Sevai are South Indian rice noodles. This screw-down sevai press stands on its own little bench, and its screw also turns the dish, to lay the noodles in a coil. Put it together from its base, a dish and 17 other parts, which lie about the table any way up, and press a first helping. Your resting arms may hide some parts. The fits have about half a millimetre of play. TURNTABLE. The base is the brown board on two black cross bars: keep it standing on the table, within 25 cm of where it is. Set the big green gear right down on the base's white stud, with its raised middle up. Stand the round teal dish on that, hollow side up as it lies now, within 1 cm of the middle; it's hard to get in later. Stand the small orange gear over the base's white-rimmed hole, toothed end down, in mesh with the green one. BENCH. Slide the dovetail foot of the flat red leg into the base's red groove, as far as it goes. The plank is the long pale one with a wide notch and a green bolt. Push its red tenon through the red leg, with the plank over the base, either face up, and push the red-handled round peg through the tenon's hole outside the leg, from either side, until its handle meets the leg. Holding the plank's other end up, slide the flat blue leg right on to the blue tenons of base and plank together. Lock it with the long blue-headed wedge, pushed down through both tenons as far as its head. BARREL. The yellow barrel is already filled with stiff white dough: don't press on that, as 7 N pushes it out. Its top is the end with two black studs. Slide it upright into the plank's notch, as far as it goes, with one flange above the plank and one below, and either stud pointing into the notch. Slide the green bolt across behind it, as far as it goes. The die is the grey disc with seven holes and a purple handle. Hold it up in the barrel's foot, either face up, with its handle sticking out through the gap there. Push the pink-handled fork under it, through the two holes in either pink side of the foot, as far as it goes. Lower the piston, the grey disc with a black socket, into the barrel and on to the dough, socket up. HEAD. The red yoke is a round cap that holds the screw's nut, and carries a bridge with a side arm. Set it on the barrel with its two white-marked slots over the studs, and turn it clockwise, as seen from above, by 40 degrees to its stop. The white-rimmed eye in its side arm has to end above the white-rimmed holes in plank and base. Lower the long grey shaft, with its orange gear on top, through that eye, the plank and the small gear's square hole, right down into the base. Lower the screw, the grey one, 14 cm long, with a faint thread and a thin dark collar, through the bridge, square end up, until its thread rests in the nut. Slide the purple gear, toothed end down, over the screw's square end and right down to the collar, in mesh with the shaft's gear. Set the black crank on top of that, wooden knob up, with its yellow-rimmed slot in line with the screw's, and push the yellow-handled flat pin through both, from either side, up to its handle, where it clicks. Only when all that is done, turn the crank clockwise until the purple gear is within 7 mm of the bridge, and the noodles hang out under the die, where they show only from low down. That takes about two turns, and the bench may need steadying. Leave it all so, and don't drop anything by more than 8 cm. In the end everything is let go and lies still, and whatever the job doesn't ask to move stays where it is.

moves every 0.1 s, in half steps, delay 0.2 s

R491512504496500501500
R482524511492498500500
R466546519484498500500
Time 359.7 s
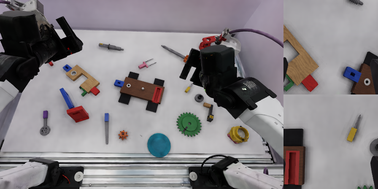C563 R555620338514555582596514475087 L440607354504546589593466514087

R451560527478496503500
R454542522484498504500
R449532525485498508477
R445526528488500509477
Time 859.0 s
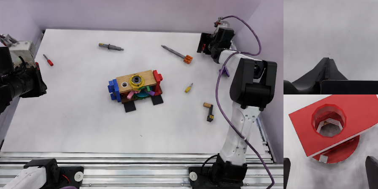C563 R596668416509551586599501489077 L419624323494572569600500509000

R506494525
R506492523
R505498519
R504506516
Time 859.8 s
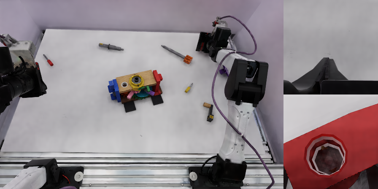C563 R597672422509549587599501489077 L419624323494572569600500509000

R502496501
R502496501
R502496501
hold
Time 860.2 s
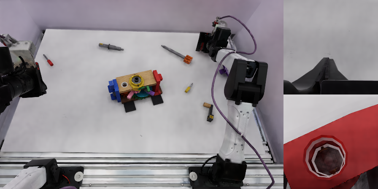C563 R597672422509550586599501489077 L419624323494572569600500509000

hold
hold
hold
hold
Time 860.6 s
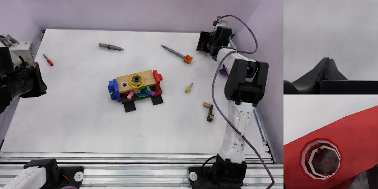C563 R598672422510551586599501488077 L419624323494572569600500509000

hold
R499496502
R499496502502500500460
R498498500500500500460
R498498500500500498460
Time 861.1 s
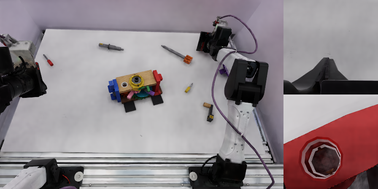C563 R598672422510551586599501488072 L419624323494572569600500509000

R500498500500500498460
R500498500500500498460
R500498500500500500460
R500488500
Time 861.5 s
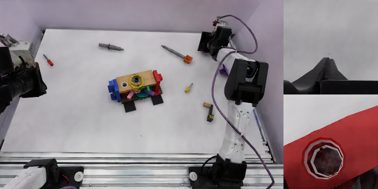C563 R598672422509551586599501489062 L419624323494572569600500509000

R500476500
R500458500
R500440500
R500426502
R500412502506500499490
